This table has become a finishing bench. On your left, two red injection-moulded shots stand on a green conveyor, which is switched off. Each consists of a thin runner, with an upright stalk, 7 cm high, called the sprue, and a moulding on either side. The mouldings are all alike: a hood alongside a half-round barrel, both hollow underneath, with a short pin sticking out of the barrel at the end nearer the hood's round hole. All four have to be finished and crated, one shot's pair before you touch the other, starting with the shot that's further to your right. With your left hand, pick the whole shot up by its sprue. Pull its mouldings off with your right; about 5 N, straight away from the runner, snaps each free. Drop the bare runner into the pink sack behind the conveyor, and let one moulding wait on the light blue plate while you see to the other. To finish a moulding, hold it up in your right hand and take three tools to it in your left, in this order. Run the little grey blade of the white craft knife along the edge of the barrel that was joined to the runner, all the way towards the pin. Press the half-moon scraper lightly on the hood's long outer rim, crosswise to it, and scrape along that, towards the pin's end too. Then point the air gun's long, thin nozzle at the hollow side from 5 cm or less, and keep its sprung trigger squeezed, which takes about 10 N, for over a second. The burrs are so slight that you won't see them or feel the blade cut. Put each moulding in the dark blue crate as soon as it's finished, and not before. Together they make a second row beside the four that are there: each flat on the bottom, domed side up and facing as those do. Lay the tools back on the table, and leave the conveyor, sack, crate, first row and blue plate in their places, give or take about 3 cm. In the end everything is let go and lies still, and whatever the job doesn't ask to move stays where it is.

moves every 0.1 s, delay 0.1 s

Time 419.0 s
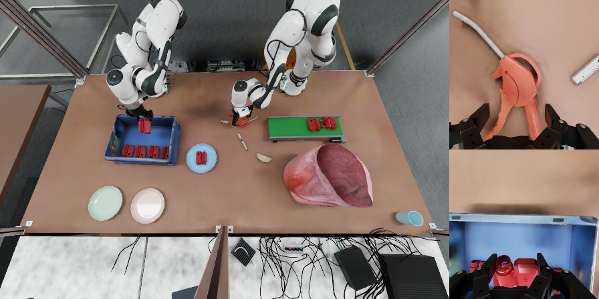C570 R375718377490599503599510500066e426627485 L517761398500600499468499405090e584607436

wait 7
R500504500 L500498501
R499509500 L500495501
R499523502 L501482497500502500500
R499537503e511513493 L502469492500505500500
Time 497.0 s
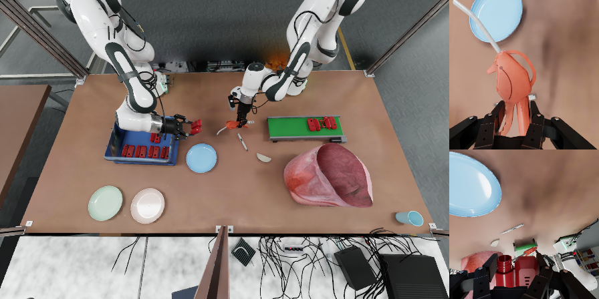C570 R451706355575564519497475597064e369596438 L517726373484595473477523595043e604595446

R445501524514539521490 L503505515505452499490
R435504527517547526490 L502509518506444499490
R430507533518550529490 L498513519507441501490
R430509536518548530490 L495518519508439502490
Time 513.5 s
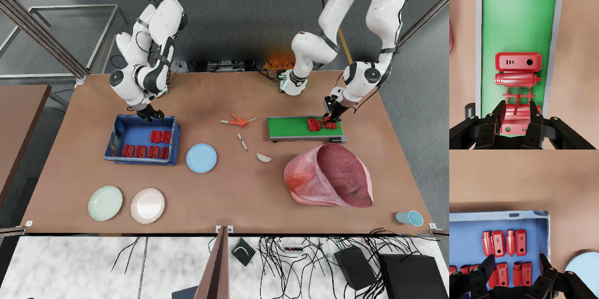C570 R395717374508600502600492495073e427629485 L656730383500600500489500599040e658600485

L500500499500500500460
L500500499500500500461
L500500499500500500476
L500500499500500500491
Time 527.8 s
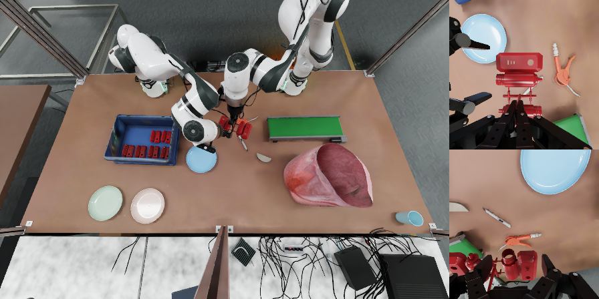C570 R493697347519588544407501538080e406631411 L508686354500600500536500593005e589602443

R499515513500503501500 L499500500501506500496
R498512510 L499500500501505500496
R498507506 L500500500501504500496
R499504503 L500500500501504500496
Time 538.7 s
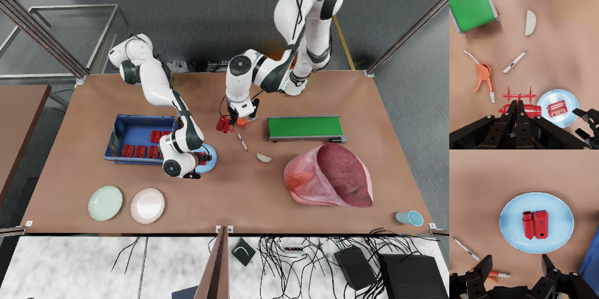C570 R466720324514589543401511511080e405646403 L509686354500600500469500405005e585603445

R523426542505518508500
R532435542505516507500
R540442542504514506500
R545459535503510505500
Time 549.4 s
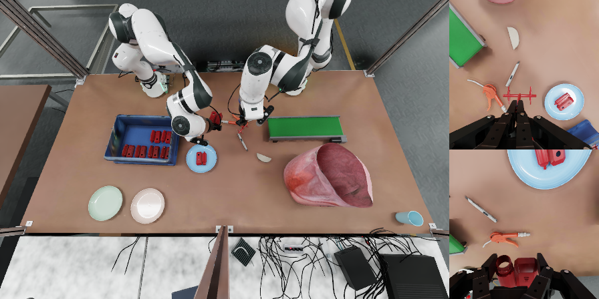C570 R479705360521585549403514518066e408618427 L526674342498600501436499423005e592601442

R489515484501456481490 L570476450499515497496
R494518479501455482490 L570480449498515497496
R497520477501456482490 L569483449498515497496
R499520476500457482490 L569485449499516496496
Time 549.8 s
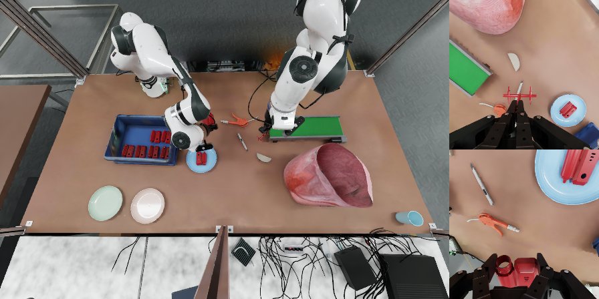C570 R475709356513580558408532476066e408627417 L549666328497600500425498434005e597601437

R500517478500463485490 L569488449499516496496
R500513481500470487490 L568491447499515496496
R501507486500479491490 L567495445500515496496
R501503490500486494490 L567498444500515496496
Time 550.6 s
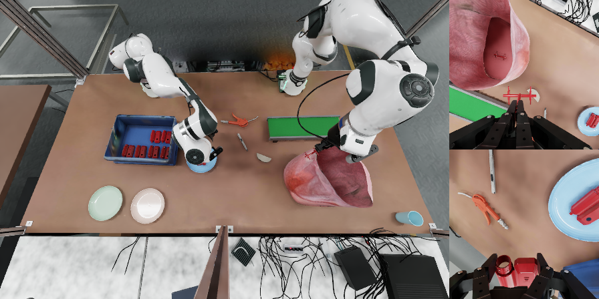C570 R475714350503579561427543447066e409647404 L595658304497600499409497458005e605607421

R499499500501497497490 L569509451501516497496
L569511453501515496496
L557514460500513496496
L546517466500512496496
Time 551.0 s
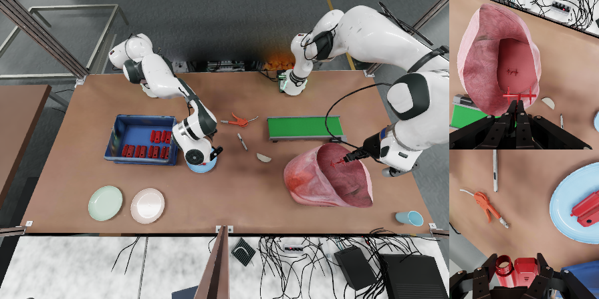C570 R474714350503579561430545445066e408648404 L622656292496600499404496471005e616619405

L526518475500509496496e532556461
L509517482501507496496
L497515488501505496496
L491513491502504497496
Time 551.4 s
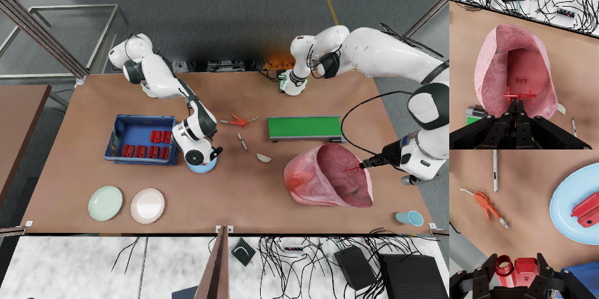C570 R475714350503579562430546445066e408648404 L630657287498600498403497477005e624629397

L492512493502503498496
L495513494503502498496
L497512494502502498496
L498509494
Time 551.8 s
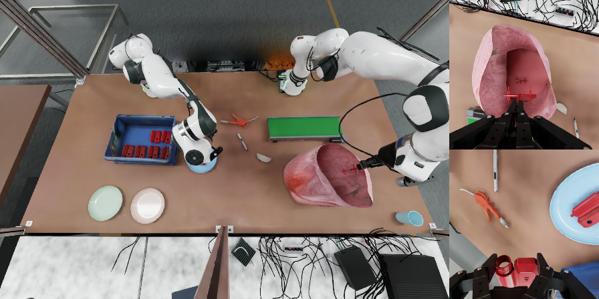C570 R475714350503579562430546445066e408648404 L629660286499600499402499479005e624632395

L498503496
L498497498
L499495500
L500495501
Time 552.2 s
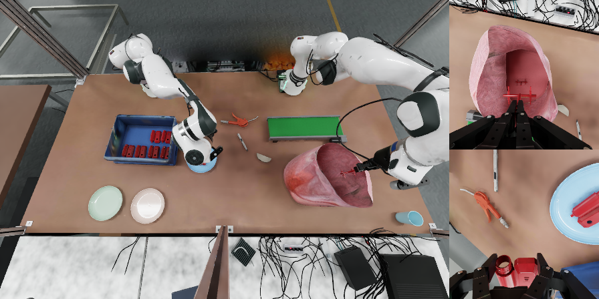C570 R475714350503579562430546445066e408648404 L628661285499600498402499480005e625635394

L502497501
L502499501
hold
hold
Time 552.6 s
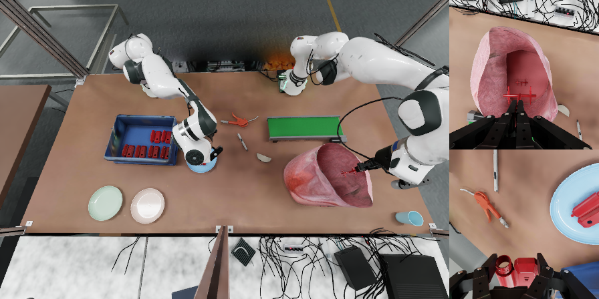C570 R475714350503579562430546445066e408648404 L629661285500600498402500480005e625635394

L499498501
L499498501
L499498501
L499498501
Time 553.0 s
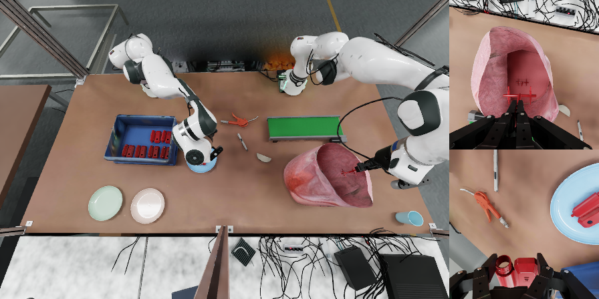C570 R475714350503579562430546445066e408648404 L629661285501600498402500480005e625635394

hold
hold
hold
hold
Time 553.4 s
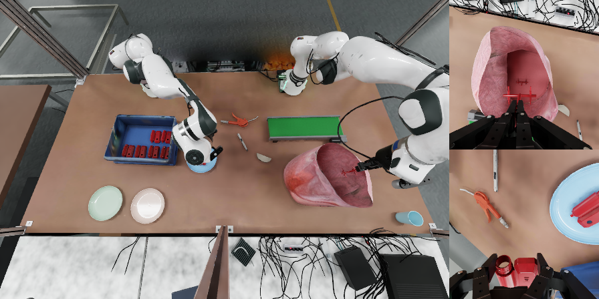C570 R475714350503579561430545445066e408648404 L629660286500600498402500480005e625634394

hold
L498500498
L499499498
L500499498
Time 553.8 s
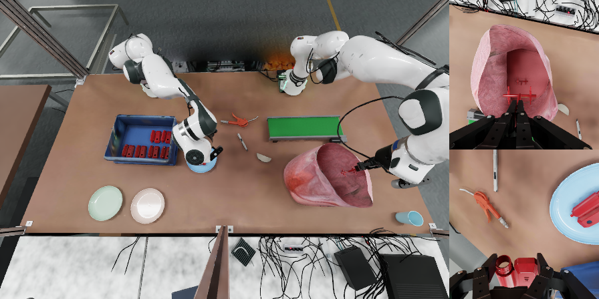C570 R475714350503579561430545445066e408648404 L628661286500600499402500480005e625634394

L500499497
L501500497
L501500498
hold
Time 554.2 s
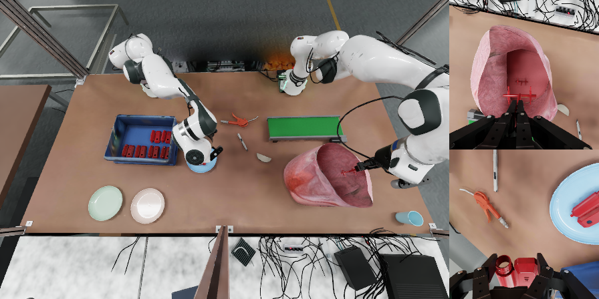C570 R475714350503579561430545445066e408648404 L628661286500600499402500480005e625634394

hold
hold
hold
L501500500500500500531
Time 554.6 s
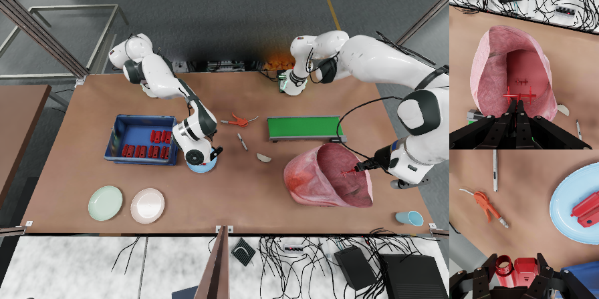C570 R475714350503579562430545445066e408648404 L628661285500600499402500480005e625634394

L501500500500500500531
L500500500500500500531
L500500500500500500519
L500500500500500500507
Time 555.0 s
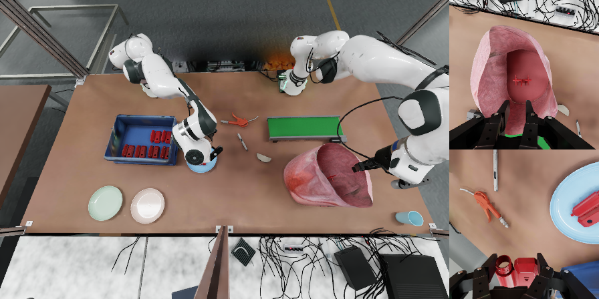C570 R475714350503579562430545445066e408648404 L628661286500600499402500480032e625634394

hold
hold
hold
hold
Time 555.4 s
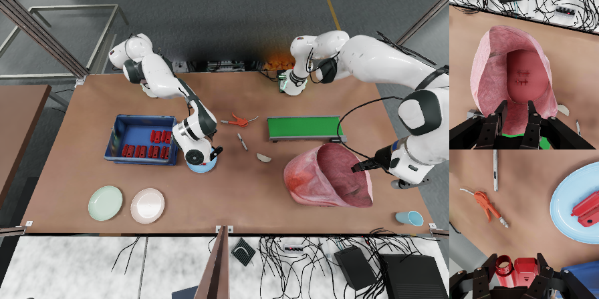C570 R475714350503579562430546445066e408648404 L628661286500600499402500480035e624633395

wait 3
L496500505
L493498506
L491500511
L481502523e461431552
L482503528e462431555
L471506547e464424569
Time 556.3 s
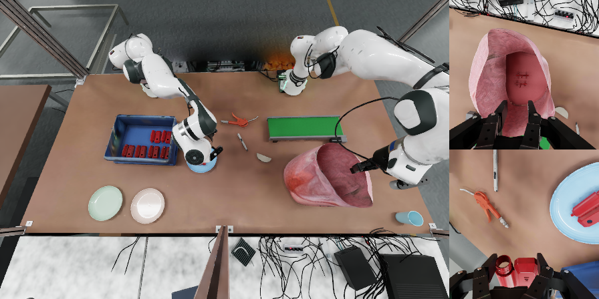C570 R475714350503579562430545445066e408648404 L625660285502600496402501479035e619625401

L459514564503500502500
L450521575503498503500
L443532579502497504519
L441539579502497504519
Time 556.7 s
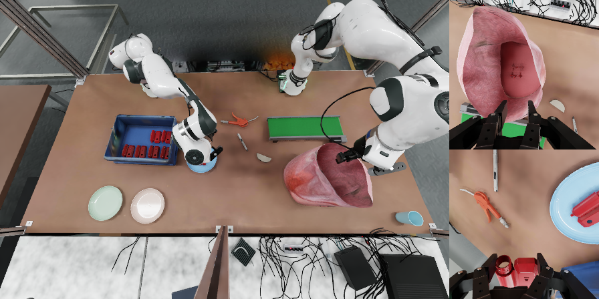C570 R475714350503579561430545445066e408648404 L613662297503600497402503478036e611610416

L442545574501496504518
L444548569501496503506
L446550562500495503500
L447550556500495502500
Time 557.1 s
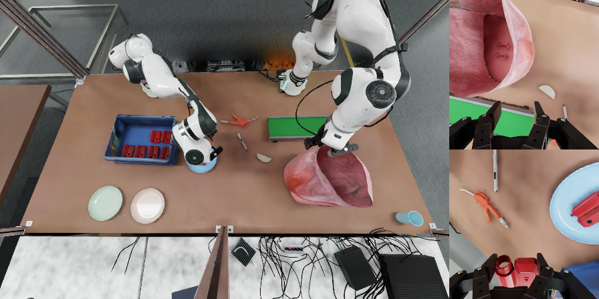C570 R475714350503579561430545445066e408648404 L590677319502600499403502474054e611598435

L449551551499494502500
L450551546499494502500
L451552542499494502500
L452553539499494501500
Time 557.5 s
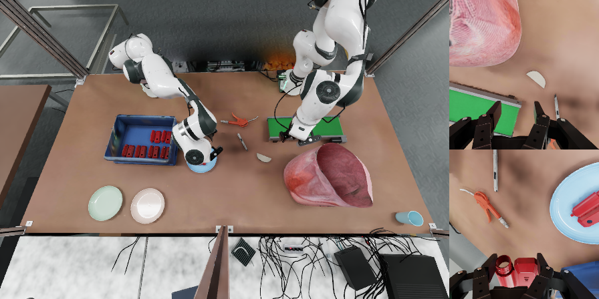C570 R475714350503579561430545445066e408648404 L571694334501600499405500470054e611595442

L453554536499493501500
L452555533499493501500
L452558529499493500500
L451562525499493500500
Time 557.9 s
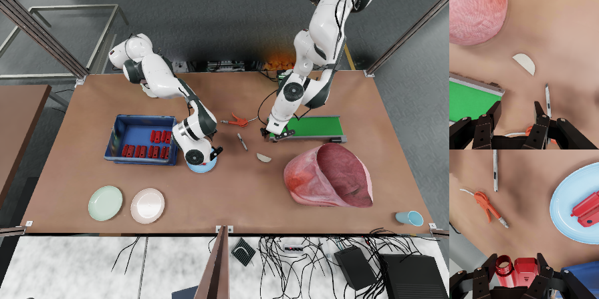C570 R475714350503579561430545445066e408648404 L554710347500600498406500467054e607596443

L450566521500492500500
L449570518501492501500
L451571515501492501500
L453572512500492501500
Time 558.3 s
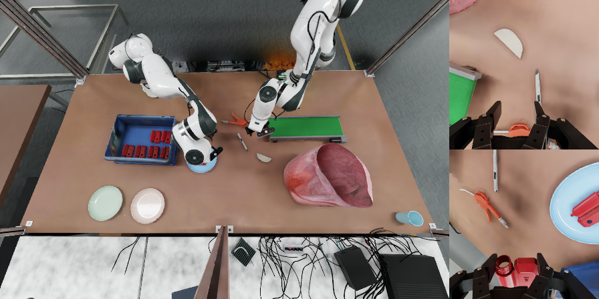C570 R475714350503579561430545445066e408648404 L539727356500600498407500463054e598599441

L461563506500493500500e458530477
L468553501500494500500e464529478
L480534492500495501500
L490519485500495501500
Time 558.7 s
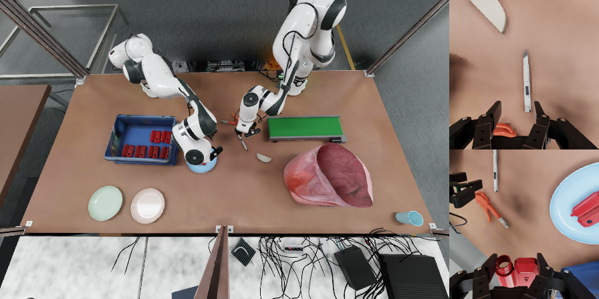C570 R475714350503579561430545445066e408648404 L526746365501600498408500461054e587606436

L497509482500495501500
L500503483500495501500
L500503485500496501500
L500504487501496501500
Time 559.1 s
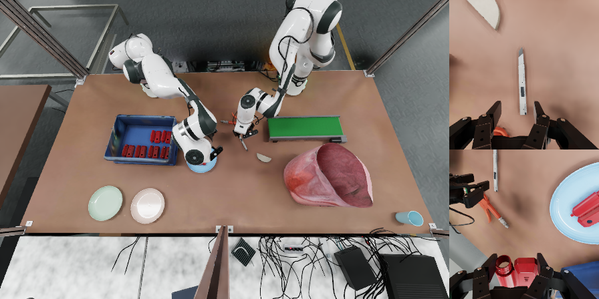C570 R475714350503579561430545445066e408648404 L525748363501600498408500460054e585608435

L501504487501496501500
L501504489501497501500
L501504492
L500503496
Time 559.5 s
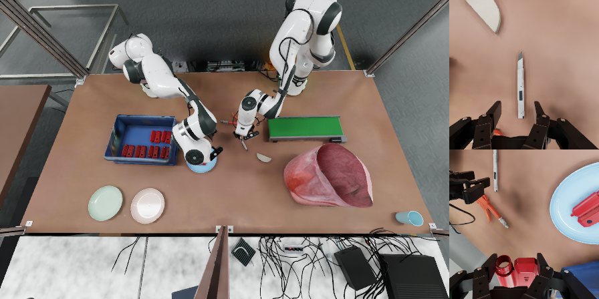C570 R475714350503579562430545445066e408648404 L525748360500600498410499456054e584609434

hold
hold
L500499502
L501498502
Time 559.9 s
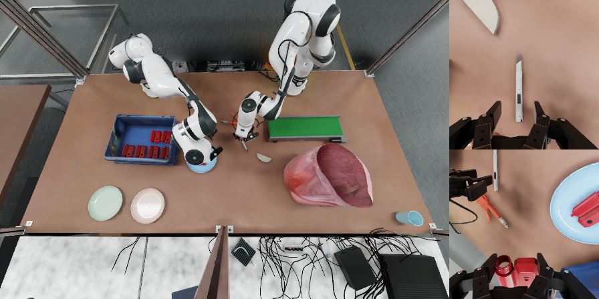C570 R475714350503579562430546445066e408648404 L525749360500600498410499456054e584609433

L501498503
L501498502
L501498502
L501498502
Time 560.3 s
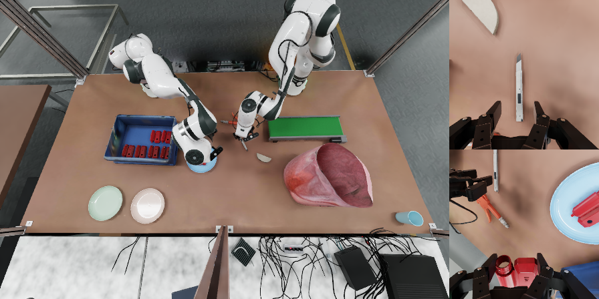C570 R475714350503579562430546445066e408648404 L525749360500600499410499457054e584609433

L501498501
L500498501
L500498501
L500498501
L501498501
L501498501
L501498501
L501498501
L501498501
L501499501
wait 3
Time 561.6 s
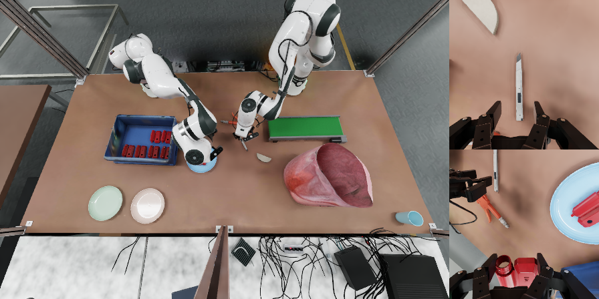C570 R475714350503579562430546445066e408648404 L525749360500600499410500457054e584609433

hold
L501503501
L501507501
L501516501
L500525500
L498534498
L496541495498500500500
L494541494
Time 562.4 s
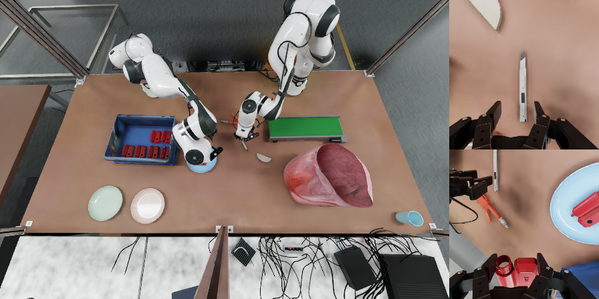C570 R475714350503579562430546445066e408648404 L526753362501600500410501456054e582611432

L494537493
L493529493
L492521492
L492515491
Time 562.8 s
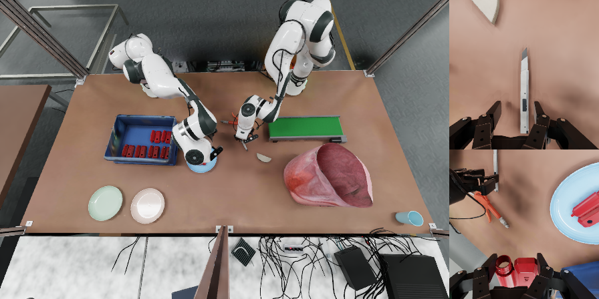C570 R475714350503579562430546445066e408648404 L527760362502600500410501456054e580614431

L491512490
L491511490
L492512491
L492512491
L493512492
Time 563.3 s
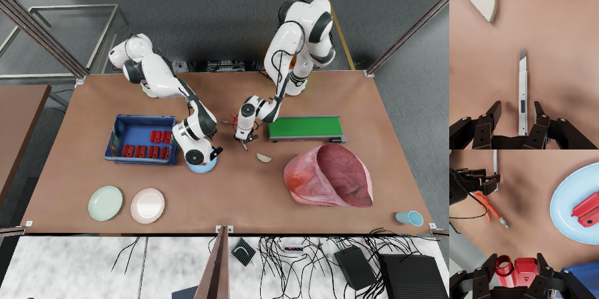C570 R475714350503579562430546445066e408648404 L526761362501600499410500456054e579615430

L495509494
L498505496
L499501498
hold
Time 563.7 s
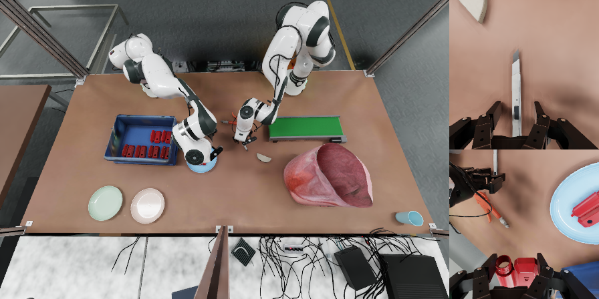C570 R475714350503579562430546445066e408648404 L524764360500600498410500457054e577617429

hold
L501499501
L501499501
L501499501
L501499501
L501499501
L501499501
L501499501
L501499501
L501499502
L501499502
L501499501
L501499501
L501499502
L501499501
L501499501
L501499501
L501499501
L501499501
L501499501
L501499502
L501495502
L501492502
L501482502
L500472501
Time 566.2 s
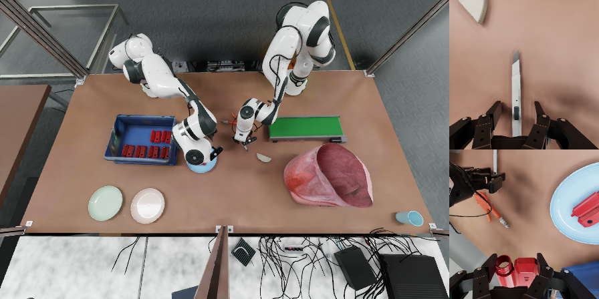C570 R475714350503579562430546445066e408648404 L525763360500600498410499456054e578616429

L501463502
L503458503
L505463503
L506471503
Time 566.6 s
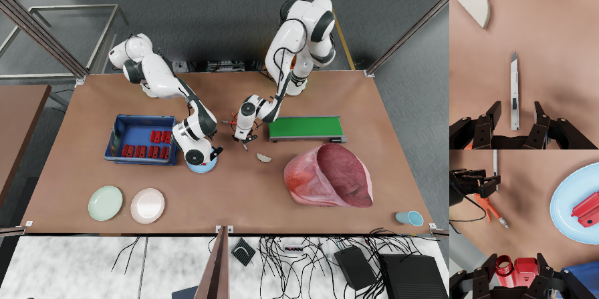C570 R475714350503579562430546445066e408648404 L523753360498600498410497456054e581612431

L507482503
L507491502500500497500
L506496501500500496500
L506497500500500496500
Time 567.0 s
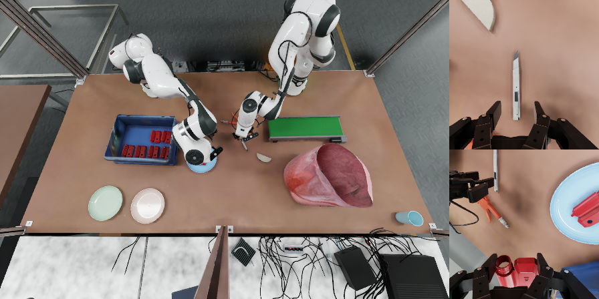C570 R475714350503579562430546445066e408648404 L523750360497600499410497456054e584610433

L505497499500500497500
L504496499499500497500
L503496499
L501496499
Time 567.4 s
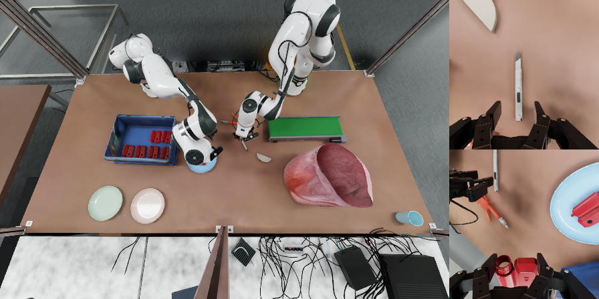C570 R475714350503579562430546445066e408648404 L525750360499600499410499457054e584609433

L500497500
hold
hold
hold
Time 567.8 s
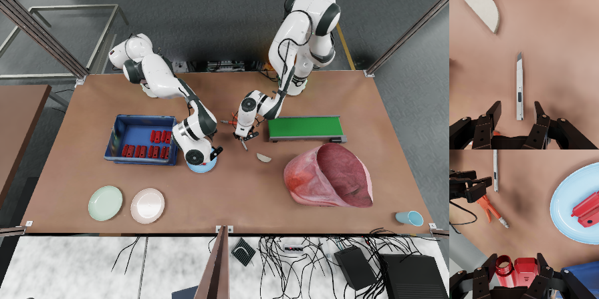C570 R475714350503579562430546445066e408648404 L525749360500600498410499456054e584609434

hold
L500504499
L499507499
L499517499
L499527499
L499536499
L497542497
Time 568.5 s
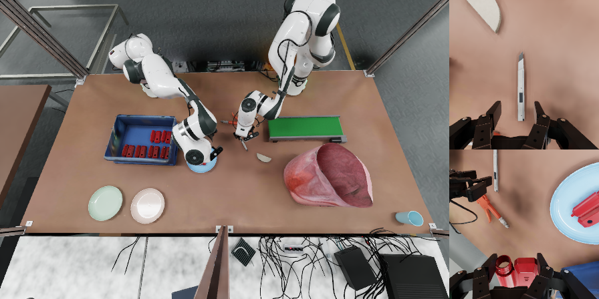C570 R475714350503579562430546445066e408648404 L526750361501600499410500456054e583610433

L495540496
L494535496
L492527495
L491520494501499503500
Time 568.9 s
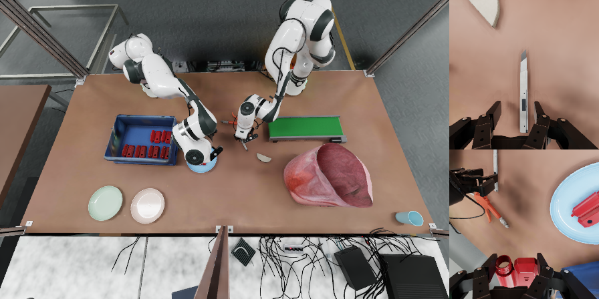C570 R475714350503579562430546445066e408648404 L527759362503600498410502457054e580613431

L491515493501499503500
L491512493500499503500
L491512494500499503500
L491512495500499503500
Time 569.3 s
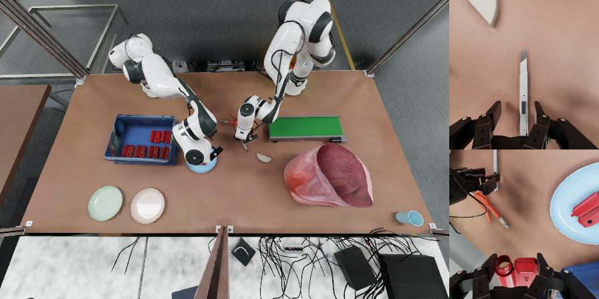C570 R475714350503579562430546445066e408648404 L527760361503600498410502457054e579614430

L491512495500499503500
L492511495
L495509495
L497505496
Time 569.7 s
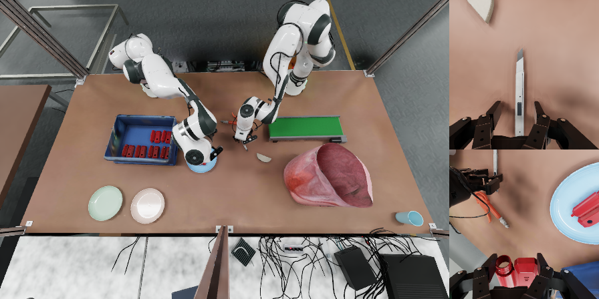C570 R475714350503579562430546445066e408648404 L525763361501600498411500455054e578616429

L499501498
L500498500
L501498501
L501498502
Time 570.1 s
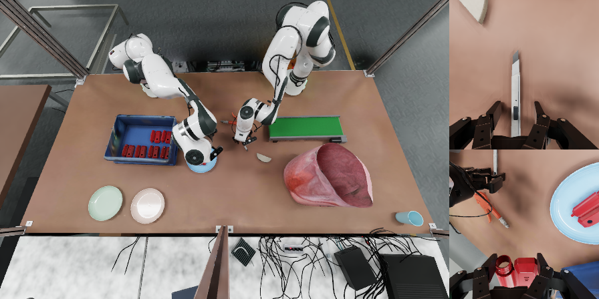C570 R475714350503579562430546445066e408648404 L524763360500600498410500456054e577617428

L501498502
L501498502
L501498502
L501498502
L501498502
L501498502
L501498501
L501498502
L501498502
L501498502
L501498502
L501498501
L501498501
L501498502
L501498502
L501499501
hold
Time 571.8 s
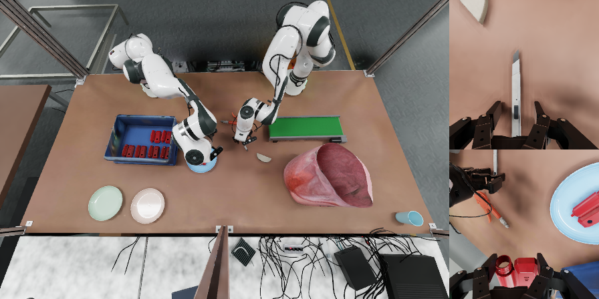C570 R475714350503579562430546445066e408648404 L525763360500600498410500456054e578617429

hold
hold
hold
L500500500500501500460
L500500500500501500460
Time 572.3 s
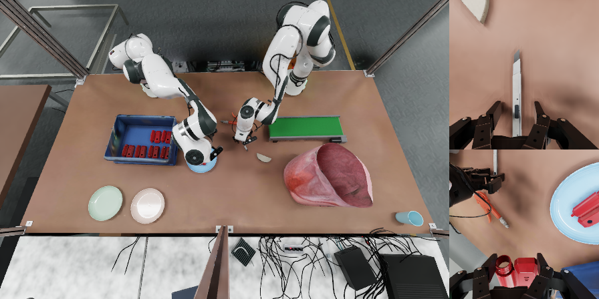C570 R475714350503579562430546445065e408648404 L525763360500600498410500456054e578616429

L500500500500500500460
L500500500500500500462
L500502500500500500477
L500502500501500500486
